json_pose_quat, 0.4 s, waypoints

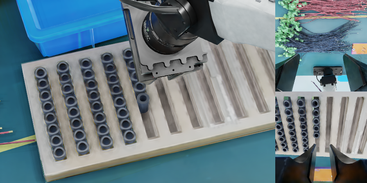R 348 -150 93, 41 3 -91, -7 -100 -6, 26. L 276 344 317, 50 -1 -87, -1 -100 0, 87. Camera -57 18 821, 46 -16 -87, -32 -95 1
{"right": {"position": [0.348, -0.150, 0.093], "rotation": [0.022, -0.977, 0.038, -0.208], "gripper": 0.026}, "left": {"position": [0.276, 0.344, 0.317], "rotation": [0.003, 0.966, -0.004, 0.258], "gripper": 0.087}}

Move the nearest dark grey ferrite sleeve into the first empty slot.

{"right": {"position": [0.363, -0.139, 0.094], "rotation": [0.021, -0.973, 0.047, -0.226], "gripper": 0.025}}
